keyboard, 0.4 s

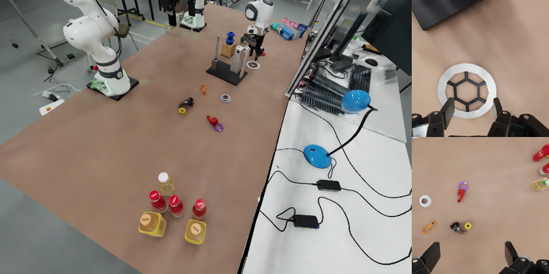R -57 236 598, 5 100 -5, -54 -1 -84, 90. L 408 706 1237, 5 100 2, -52 1 85, 58. Camera 767, 5 83 56, 100 -6 0

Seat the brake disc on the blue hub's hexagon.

R> x1 L> d4 f12 j1 x1
